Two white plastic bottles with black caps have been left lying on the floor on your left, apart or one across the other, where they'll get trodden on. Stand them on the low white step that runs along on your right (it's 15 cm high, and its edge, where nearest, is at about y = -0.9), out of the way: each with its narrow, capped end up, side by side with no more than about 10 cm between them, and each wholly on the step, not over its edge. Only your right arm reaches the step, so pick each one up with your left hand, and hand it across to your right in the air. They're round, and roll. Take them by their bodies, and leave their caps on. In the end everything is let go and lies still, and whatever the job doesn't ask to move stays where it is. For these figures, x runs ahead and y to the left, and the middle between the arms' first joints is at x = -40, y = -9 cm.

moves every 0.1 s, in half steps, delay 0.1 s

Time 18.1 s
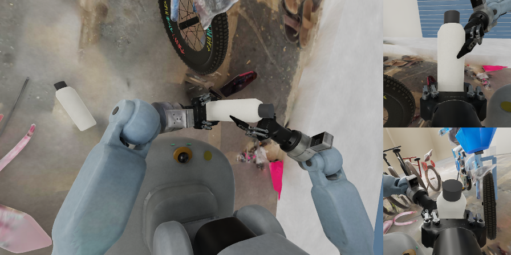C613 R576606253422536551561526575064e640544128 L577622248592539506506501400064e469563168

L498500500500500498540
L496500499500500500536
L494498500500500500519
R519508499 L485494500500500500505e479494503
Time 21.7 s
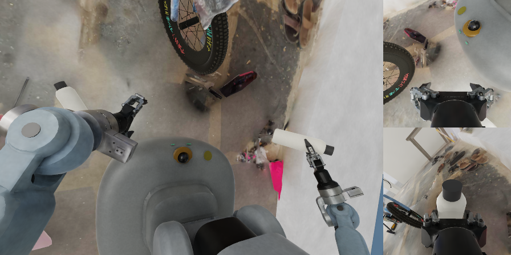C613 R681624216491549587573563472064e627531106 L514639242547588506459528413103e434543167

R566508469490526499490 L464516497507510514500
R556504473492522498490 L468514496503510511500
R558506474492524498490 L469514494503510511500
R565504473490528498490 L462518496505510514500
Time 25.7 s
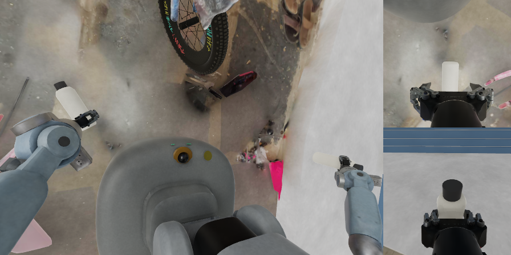C613 R775637172578562500499501400064e642548137 L465674238495599509411500453103e432541175

R502502499
hold
hold
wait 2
R502504499
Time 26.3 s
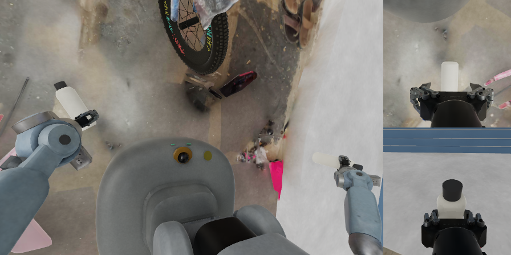C613 R775638172578562500499500400064e643548138 L465675238495600508411499454103e432542175

R502508499
R502508499
R502508499
R502510499498500500490
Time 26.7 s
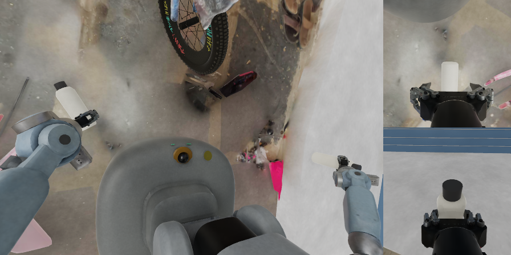C613 R775639171578562499499500400064e643548139 L465675238495600508411499454103e432542175

R502508500
R502508500
R502508500
R500508500
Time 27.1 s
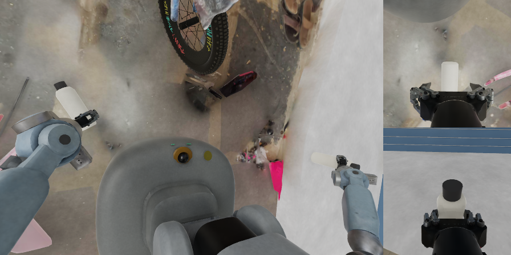C613 R776641171578562499499499400064e644549140 L465675238495600508411499454103e432542175

R500508500
R502510500
R500500500
R500500500
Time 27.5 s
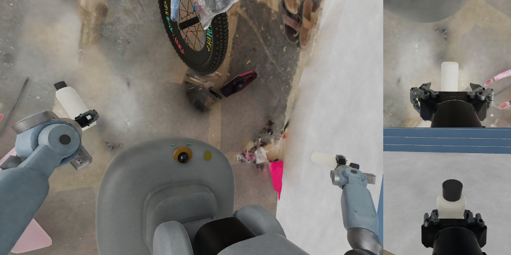C613 R776641171579562499499499400064e644549141 L465675238495600508411499454103e432542175

hold
hold
hold
hold
R500500500500500498528 L500516502
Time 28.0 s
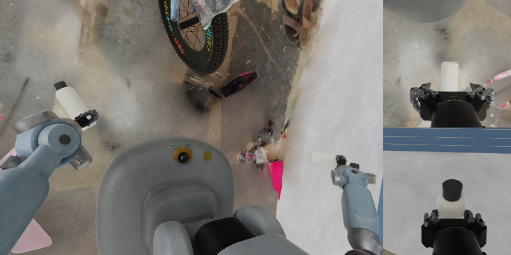C613 R776641172578562499499499400064e644549141 L465675238495600508411499454103e432542175

R498500500500500498528 L497534503
R496500501500500500524 L497550505500502498500
R492500500500500500508 L492558506
R474482497 L488562505
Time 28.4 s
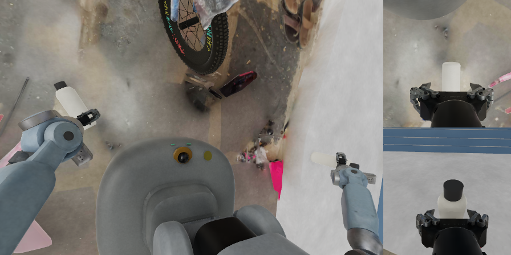C613 R776641172579562499499499400090e643549140 L465682239496600509411500455103e436545177

R453468496 L491562504
R443456504 L491554504
R444450508 L491546502
R448452509 L491538504
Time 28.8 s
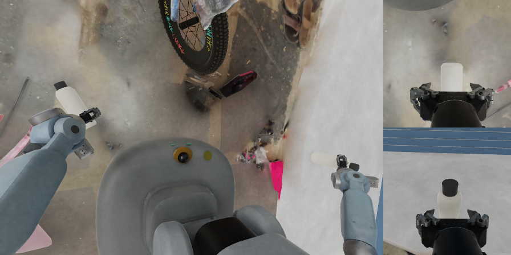C613 R767635171579562498499499400090e637549132 L465693240496600509411500455103e443551182

R466468506 L493524502
R472472505 L493518502
R471476501 L495518503
R471480501 L498520501
